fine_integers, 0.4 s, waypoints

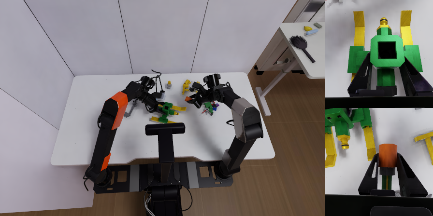R 353 -161 115, 33 59 -74, 87 -50 -1, 28. L 312 -26 77, -27 -76 -59, -95 32 1, 40. Camera -144 24 921, 49 -3 -87, -5 -100 1
35274,-16085,11515,-22771,-13092,-8689,2810,31202,-2632,7744,13396,-18575,6613,3994

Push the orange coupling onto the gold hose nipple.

28064,-13275,7134,-20999,-15003,-7712,0,31203,-2647,7717,13374,-18579,6631,0
